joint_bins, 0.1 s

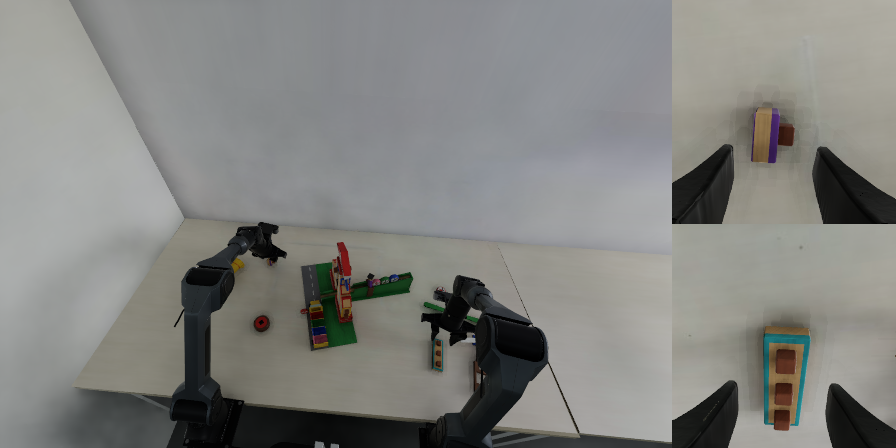R joints -9 108 -60 0 61 -2, 264 -338 61, -25 3 -97, -16 -99 1, 50. L joints 0 132 -99 -6 47 9, 510 282 53, 26 -4 -97, -16 -99 0, 46. Camera -93 -7 906, 69 4 -72, 10 -99 3

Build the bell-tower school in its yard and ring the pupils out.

128 128 128 128 128 128 129 128 128 128 128 128 128 118
